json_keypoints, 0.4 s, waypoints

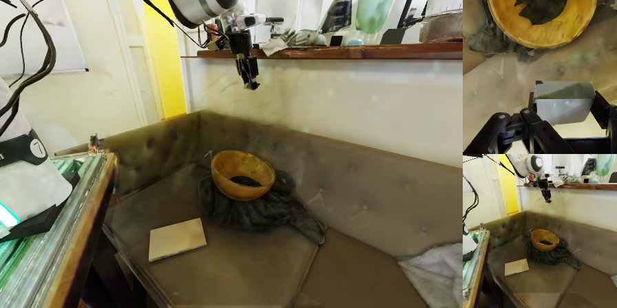R 595 240 502, 28 -5 -96, 4 100 -4, 59. Camera 285 -410 609, 29 83 -48, 94 -34 -2
{"arm": {"points": [562.4, 245.9, 616.9, 594.0, 201.0, 503.2, 596.9, 279.9, 500.3]}}

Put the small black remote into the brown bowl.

{"arm": {"points": [563.8, 219.0, 445.2, 579.1, 199.4, 326.3, 578.4, 237.8, 326.1]}}
